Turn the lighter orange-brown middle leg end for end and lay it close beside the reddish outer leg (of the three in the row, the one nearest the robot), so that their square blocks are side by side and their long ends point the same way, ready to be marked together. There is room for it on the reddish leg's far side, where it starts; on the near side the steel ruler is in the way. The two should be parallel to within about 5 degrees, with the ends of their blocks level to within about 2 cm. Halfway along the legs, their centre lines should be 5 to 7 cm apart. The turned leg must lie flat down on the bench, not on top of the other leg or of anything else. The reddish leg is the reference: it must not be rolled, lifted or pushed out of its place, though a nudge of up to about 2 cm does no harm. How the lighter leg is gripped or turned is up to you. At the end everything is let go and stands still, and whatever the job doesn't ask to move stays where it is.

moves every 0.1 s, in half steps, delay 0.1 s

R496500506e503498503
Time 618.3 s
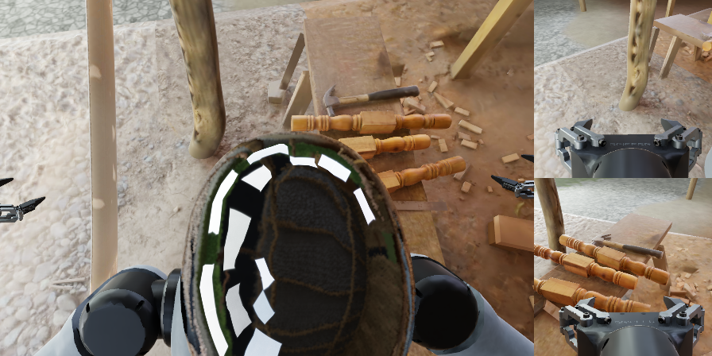C564 R643674343457558569585499553101e627653219 L363678330537560571588500453102e389655208

R484498521499494498500e512492515
R465496540499486496500e527484533
R447494559498480494500e536474549
R431494574497476491500e544464565
R414496581494470489500e550454580
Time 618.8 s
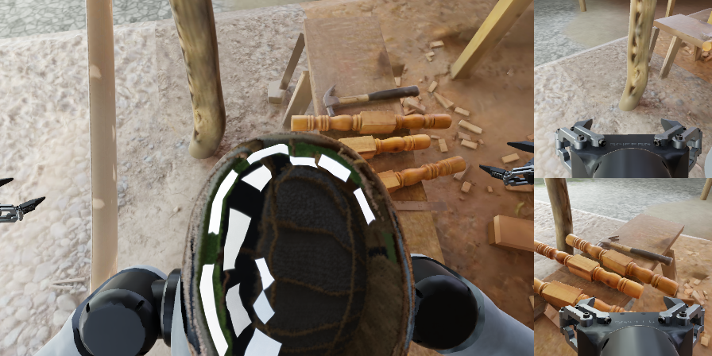C564 R634673355452561563578496563101e633647228 L363678330537560571588500453102e389655208

R397498586493466487500e551446594
R386504585492464484500e546436607
R375510578491462482500e539426616
R367516568490460478500e529416623
R367524556487460475500e517408630
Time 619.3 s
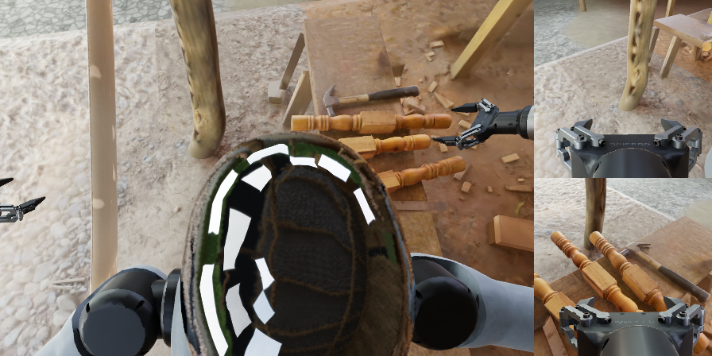C564 R604674375445573541553492584101e642630254 L363678330537560571588500453102e389655208

R371534542486460473500e501402633
R378544528486462471500e486400633
R395544516487464469500e470394625
R408544509488466466500e454394620
R423550500487468464500e440400613
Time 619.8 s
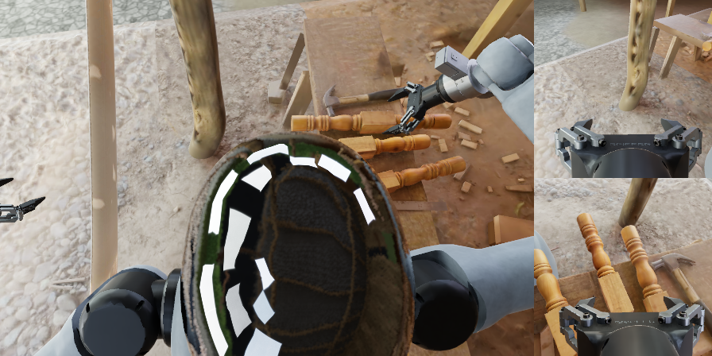C564 R575684383457589516521493598101e638606285 L363678330537560571588500453102e389655208

R440548494489472464500e430404601
R459546491492476465500e423412589
R475540490492478467500e419420576
R487534492493480469500e419430565
R496528495496484472500e421440553
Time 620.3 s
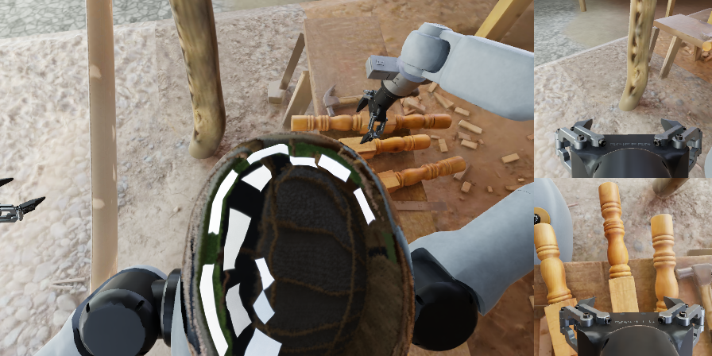C564 R565695381484599501498498600101e621585307 L363678330537560571588500453102e389655208

R504522499498488475500e429450540
R508516497497490480500e441460530
R506510500498492484500e456472520
R507504502500496489500e474484511
R503500503e490492501
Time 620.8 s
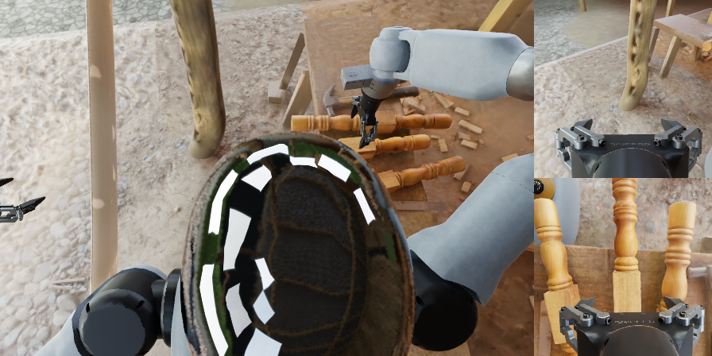C564 R565699381500600499490501599101e608576315 L363678330537560571588500453102e389655208

hold
hold
hold
hold
R499518498501498502474
R499538496501498502474
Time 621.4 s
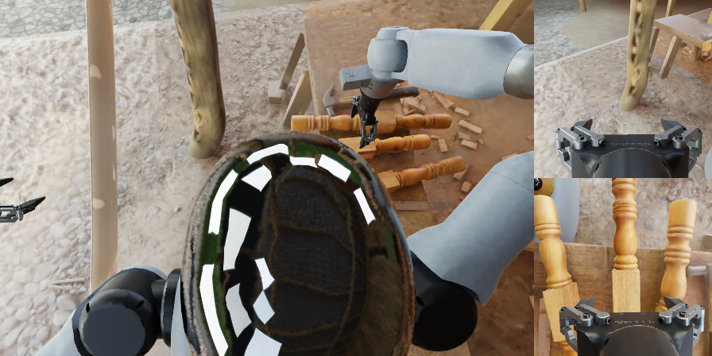C564 R565699381500600500489500599095e607576317 L363678330537560571588500453102e389655208

R500558489498498501481
R500566489497498499495
R499564492
R500556494
R501540497
